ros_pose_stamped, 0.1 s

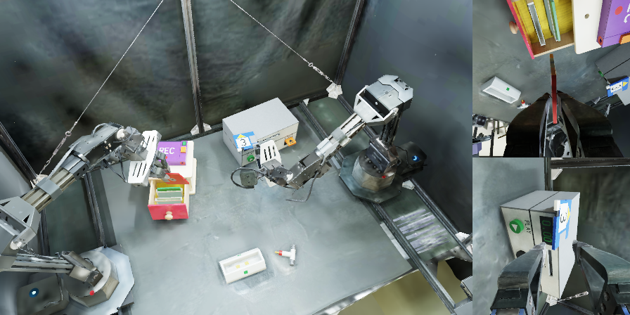R 171 -109 144, 90 9 -43, 43 4 90, 30. L 131 187 234, -3 -37 -93, 84 -51 18, 5. Camera -480 242 1075, 56 -24 -80, -39 -92 0
right_pose: {position: {x: 0.1710, y: -0.1091, z: 0.1440}, orientation: {x: 0.568, y: 0.626, z: 0.398, w: 0.356}}
right_gripper: {position: 0.0301}
left_pose: {position: {x: 0.1312, y: 0.1874, z: 0.2338}, orientation: {x: 0.863, y: 0.467, z: -0.103, w: 0.160}}
left_gripper: {position: 0.0048}

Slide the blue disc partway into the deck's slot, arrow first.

right_pose: {position: {x: 0.1693, y: -0.1030, z: 0.1430}, orientation: {x: 0.566, y: 0.630, z: 0.400, w: 0.352}}
right_gripper: {position: 0.0307}
left_pose: {position: {x: 0.1434, y: 0.1988, z: 0.2205}, orientation: {x: 0.841, y: 0.528, z: -0.074, w: 0.093}}
left_gripper: {position: 0.0000}
